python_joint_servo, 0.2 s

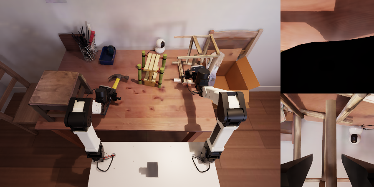R joints 3 107 59 29 3 -7, 535 -284 146, 94 0 -34, -4 99 -12, 58. L joints -1 101 34 33 10 6, 418 265 43, 80 -19 -57, 22 98 -1, 33. Camera -137 46 931, 52 3 -85, 1 -100 -2
right.servo_j([0.046, 1.869, 1.034, 0.512, 0.049, -0.118])
right.gripper.move(0.058)
left.servo_j([-0.016, 1.756, 0.597, 0.581, 0.179, 0.112])
left.gripper.move(0.033)

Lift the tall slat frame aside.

right.servo_j([0.050, 1.863, 1.033, 0.543, 0.016, -0.122])
right.gripper.move(0.060)
left.gripper.move(0.000)
